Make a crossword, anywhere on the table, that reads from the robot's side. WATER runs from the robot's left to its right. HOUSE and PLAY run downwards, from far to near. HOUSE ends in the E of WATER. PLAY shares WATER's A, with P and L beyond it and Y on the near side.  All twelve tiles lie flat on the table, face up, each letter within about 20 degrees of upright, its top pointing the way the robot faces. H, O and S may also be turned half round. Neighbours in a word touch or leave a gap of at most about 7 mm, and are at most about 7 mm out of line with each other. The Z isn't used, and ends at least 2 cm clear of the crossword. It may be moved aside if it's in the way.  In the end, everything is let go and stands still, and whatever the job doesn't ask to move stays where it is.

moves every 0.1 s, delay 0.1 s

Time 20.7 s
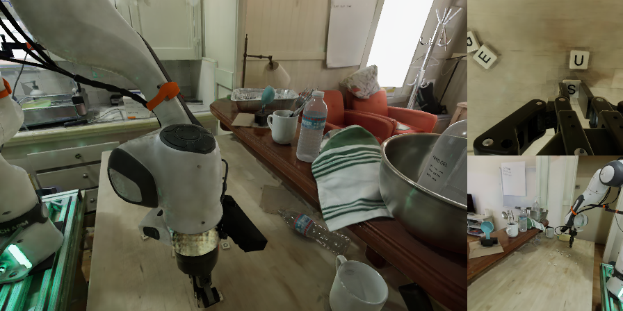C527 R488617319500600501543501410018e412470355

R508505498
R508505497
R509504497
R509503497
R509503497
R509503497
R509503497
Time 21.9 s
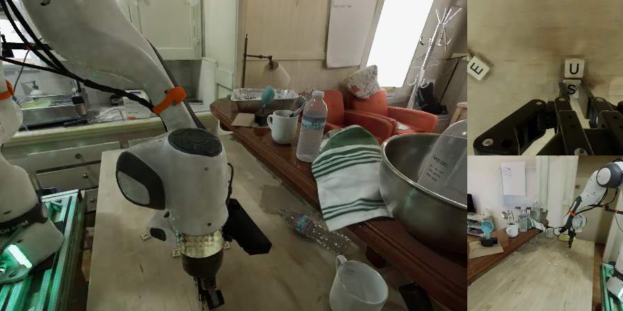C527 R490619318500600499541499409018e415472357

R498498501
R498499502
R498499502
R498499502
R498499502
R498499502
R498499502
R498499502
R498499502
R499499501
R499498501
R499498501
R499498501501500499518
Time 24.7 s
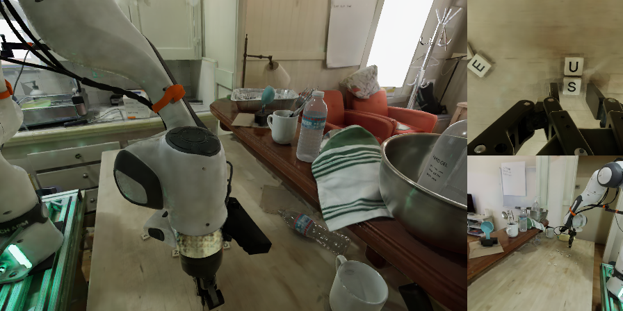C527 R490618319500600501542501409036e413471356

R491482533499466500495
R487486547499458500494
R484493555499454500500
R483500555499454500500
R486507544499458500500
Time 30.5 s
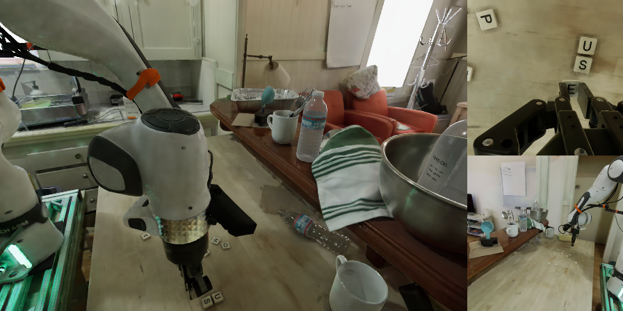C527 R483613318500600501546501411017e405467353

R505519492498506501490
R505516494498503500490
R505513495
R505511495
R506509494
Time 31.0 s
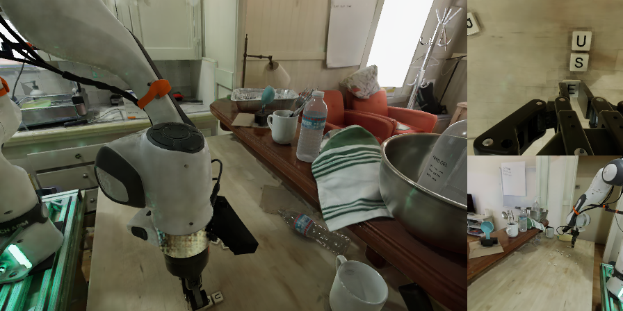C527 R483616318498600501542502409017e409469355

R506507494
R506506494
R505506494
R505506494
R503506495
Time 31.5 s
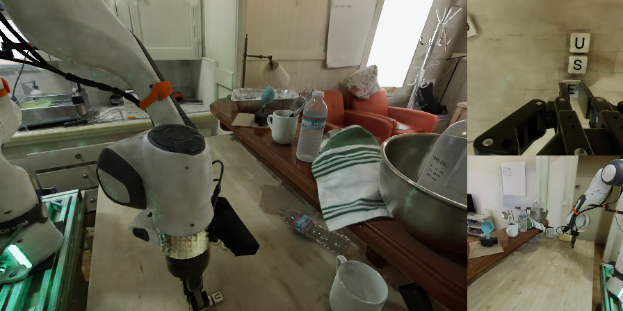C527 R484617317499600501541501409017e410469355

R502505496
R501503498
hold
hold
R500498501
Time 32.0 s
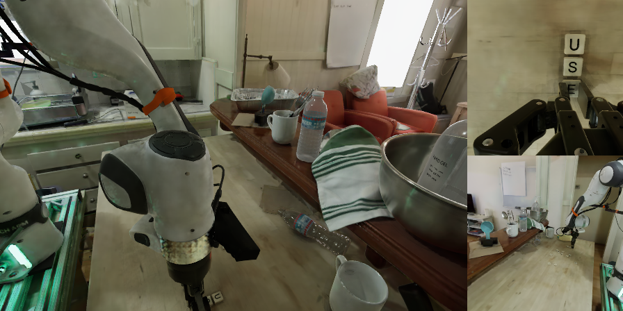C527 R485619316500600499541500409017e412470355

R500498501
R500498501
R499498501
R499498501
R499498501
R499498501
R499498501
R499499501501500500518
R499499501501500500518
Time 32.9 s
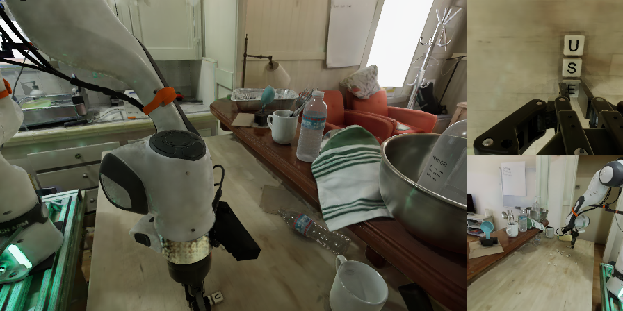C527 R485619316500600499541500409017e412470355

R499498501501500500518
R499498501501500500510
R499499501
hold
R498500501
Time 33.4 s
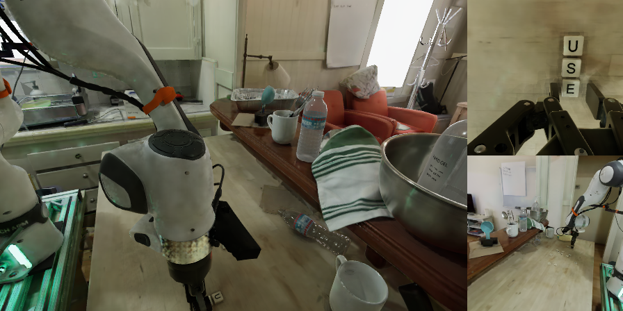C527 R485618316500600500542500409035e412470355

R498500501
R498500502
hold
hold
hold
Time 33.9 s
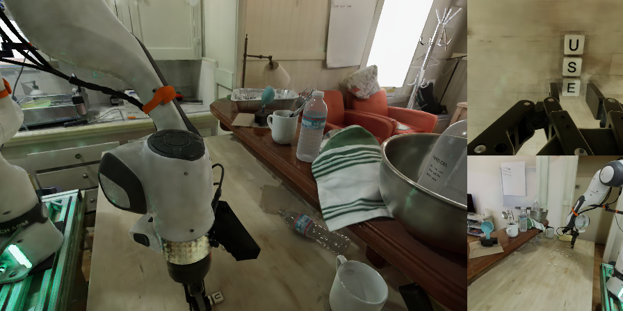C527 R485618316500600500541500409035e411470355

R500495500
R500490500
R502485507499489500500
R504482512499479500500
R509482525499466500495
R512484535499457500495
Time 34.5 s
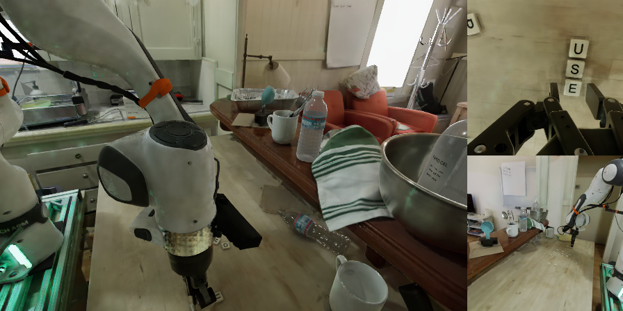C527 R486615318500600501552501415035e409469354

R517489547499452500500
R520494554498449500500
R522499557498448500500
R524503556497448501500
R523508548497450501500
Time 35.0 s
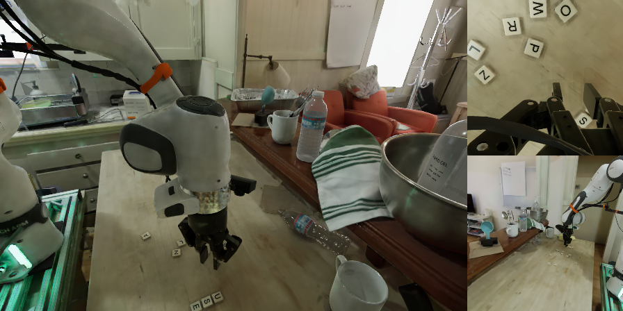C527 R492610337501600502592500460030e406467356

R522512540497451501500
R518519527496457501500
R515524518496462502500
R512525508496475502500
R510525501497486501500
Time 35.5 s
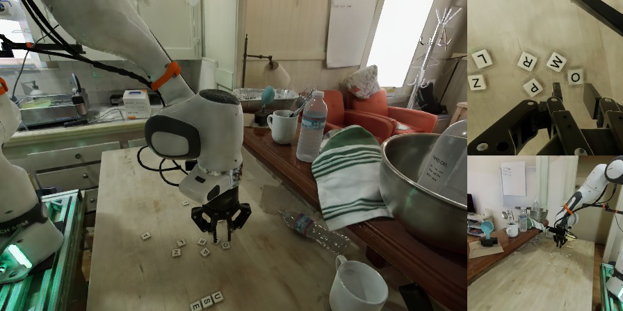C527 R497612353501600502598499518030e409469360

R509522496497494500500
R509520495498497500500
R509517496
R509515498
R510513498
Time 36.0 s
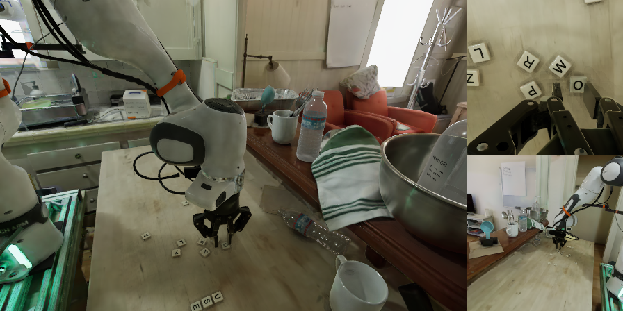C527 R497616353499600502597500524030e412470361

R509512498
R509512498
R509512498
R508511498
R506508499
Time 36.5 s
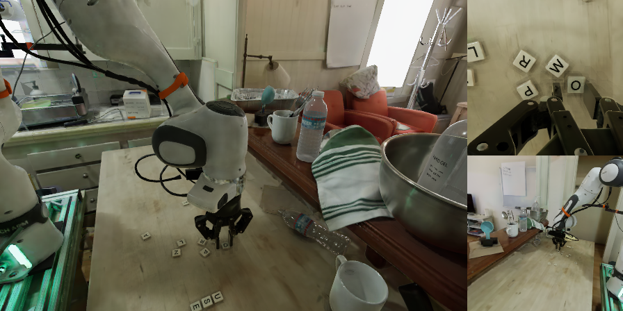C527 R498617352500600501597500524030e413471362

R503505499
hold
R500498500
R499498500
R498498501
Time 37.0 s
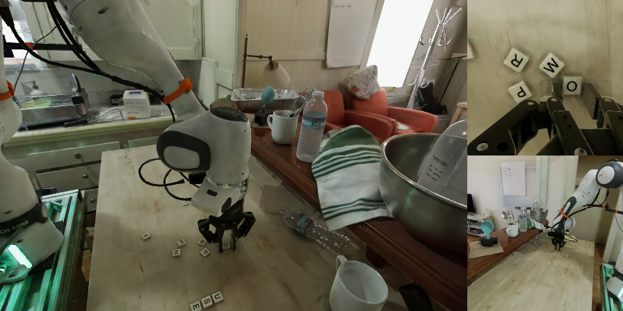C527 R499619352500600500597500524030e416473363

R498498501
R498498501
R498498501
R498498501
R498498501
R498498501
R498498501500500500470
R498498501500500500470
R498498501500500500473
R498498501500500500482
R498499501500500500483
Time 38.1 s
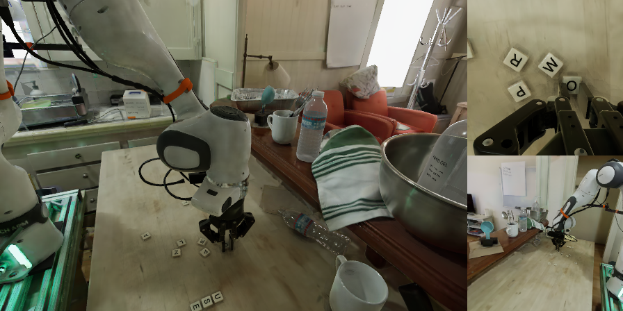C527 R500619352500600500597500524017e416473362

R497499500500500500483
R497500500
hold
hold
hold
R501495500
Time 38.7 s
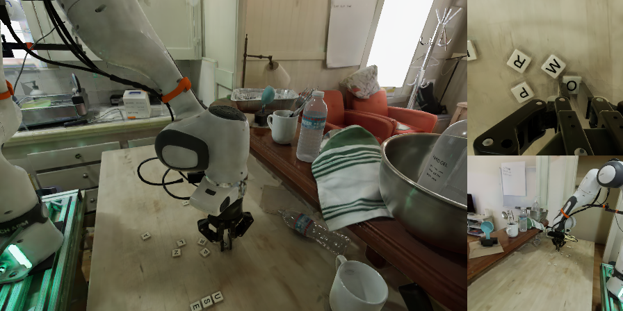C527 R499619352500600500597500524017e415472362

R501490500
R501486496499489500490
R500484493499478500490
R499485484499463501490
R499487475499454502490
R500490466499449502490
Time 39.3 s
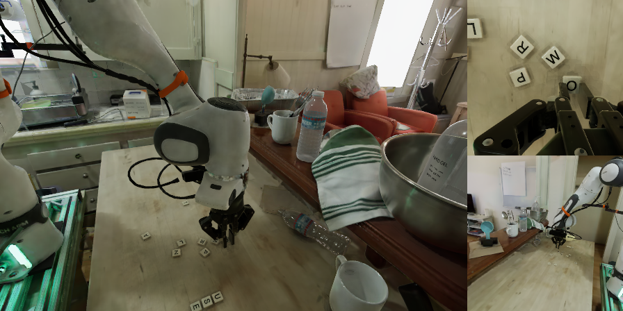C527 R500615351502600500589499546017e413471361

R501492462499446502490
R504495460500445502490
R506497460499444502490
R507500461499444502490
R508503462499444502490
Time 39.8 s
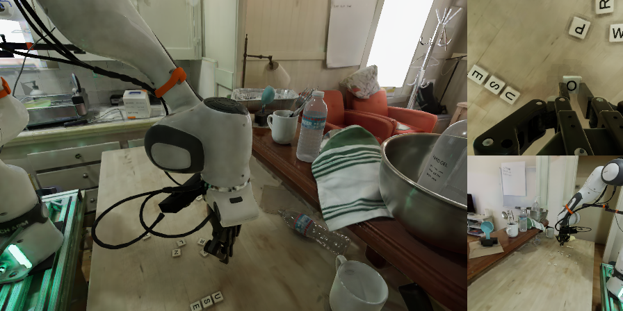C527 R499612337502600500541499591017e412470356

R508507466499445502490
R509511468499447502490
R509514475499453502490
R510517480498458503490
R510519487498472502490
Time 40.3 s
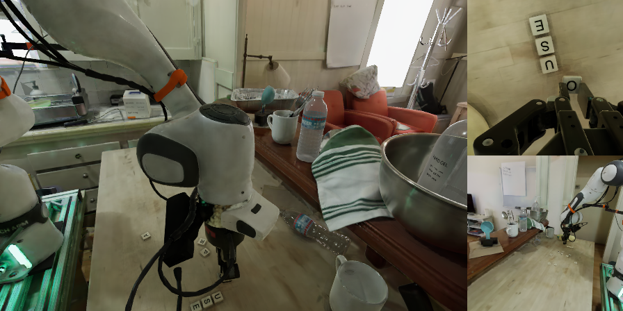C527 R499612326502600501477499597017e413471351

R510520491499484502490
R510519494499492502490
R510517493499496501490
R511515493499497500490
R511513493
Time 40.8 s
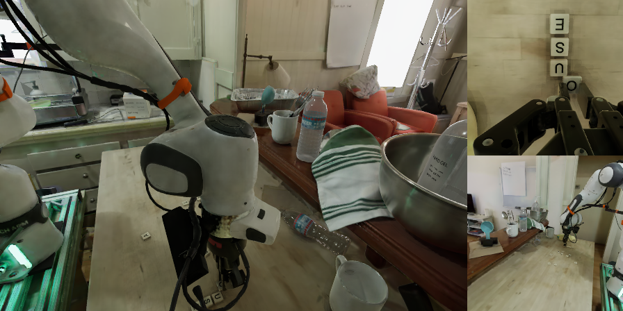C527 R499616325500600501460499592017e415473350

R510511493
R510509493
R510508494
R510508494
R510508494
R509508494
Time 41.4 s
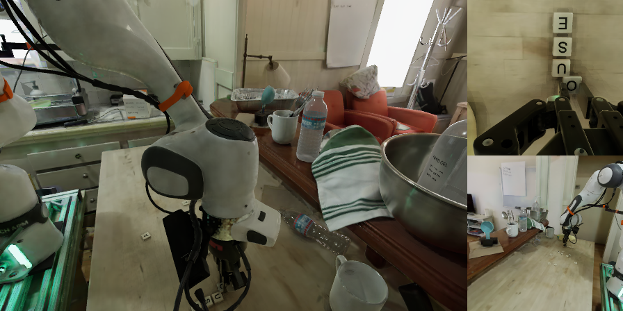C527 R499617325500600501459499591017e417473350

R507507495
R504504497
R502501499
hold
R499498501
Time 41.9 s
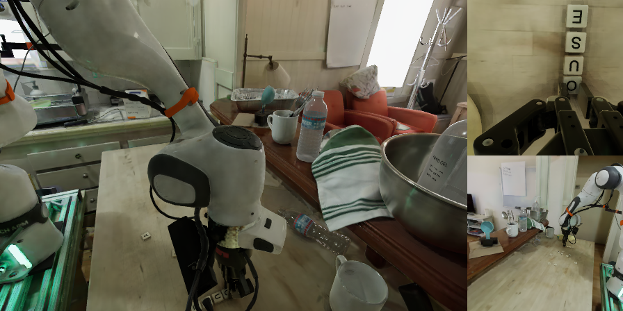C527 R502619323500600500459500591017e419475350

R498499501
R498499501
R498499501
R498499501
R498499501
R498499501
R498499501
R498499501500500501518
R498499501500500501518
R498499501500500501518
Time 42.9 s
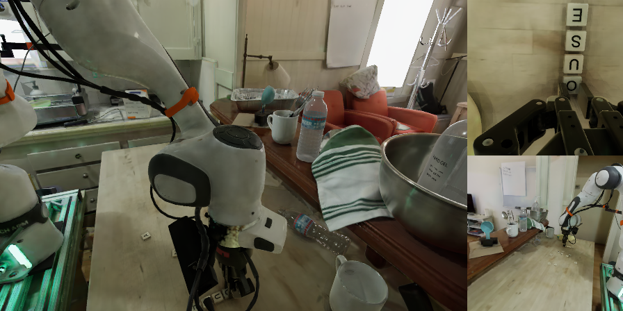C527 R502619323500600500458500591021e419475350

R498499501500500501510
R498499501
R498499501
R498499501
hold
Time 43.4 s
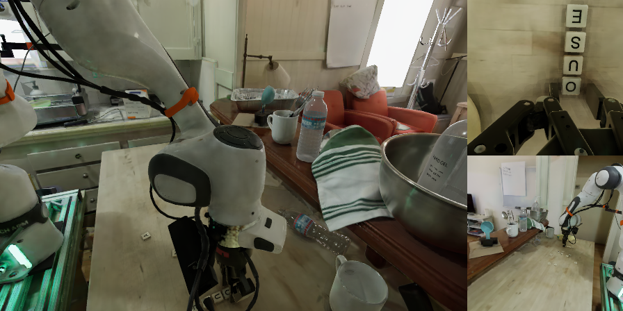C527 R502619323500600500458500591036e419475350

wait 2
R500498500
R500498500
R500493500
R500489500
R495483508500508499500
R491479515500516499500
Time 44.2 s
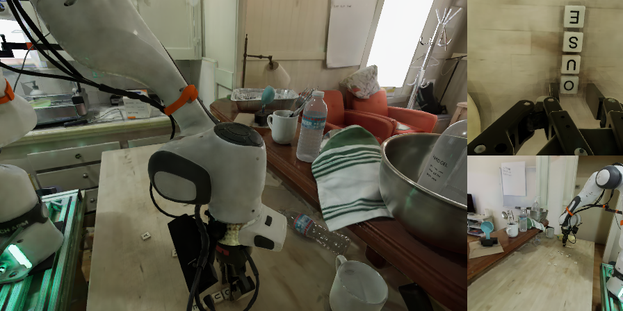C527 R501618324500600500459499591036e418474350

R480481530500525500495
R470483542500530500495
R461490554499533500500
R455494561499535500500
R457500557499535499500
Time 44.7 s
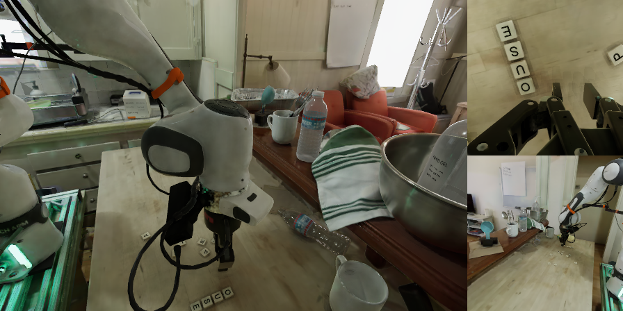C527 R495612338498600500490500599030e410470354

R461504551500534498500
R470509536500530497500
R478513525500527497500
R488514513500518497500
R495514505500511497500
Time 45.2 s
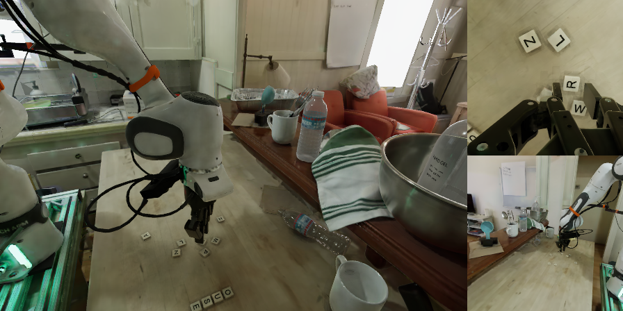C527 R482615356498600500530501595030e403466358

R500512501500505497500
R503512500500503498500
R504511500
R505511500
R505510500
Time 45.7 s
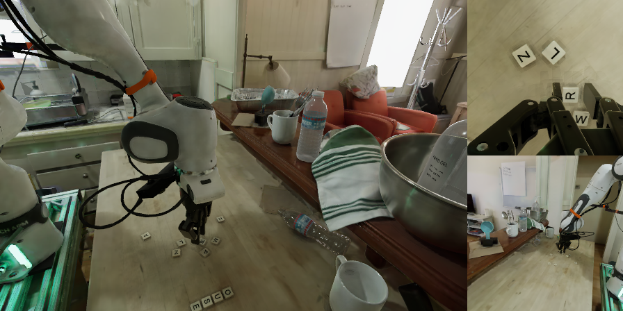C527 R481616357498600500533501594030e403466358

R505509500
R505508500
R505508500
R504507501
R503506501
